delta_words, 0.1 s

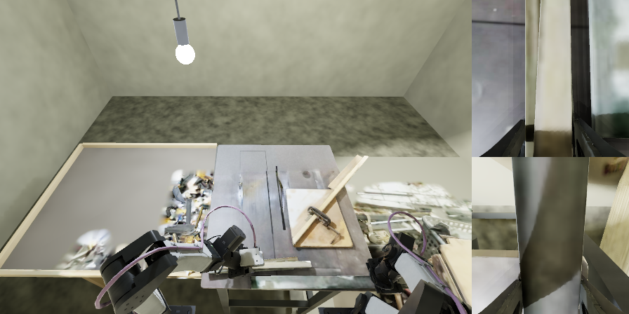R 489 855 193, 17 98 -1, 0 -1 -100, 40. L 48 852 244, 62 78 2, 5 -2 -100, 33. Camera 869, 0 73 68, 100 1 0

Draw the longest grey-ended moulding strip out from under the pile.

R right 2 away 3 tipaway 1 ccw 1 close 40 L right 4 down 3 away 5 tipright 1 close 10
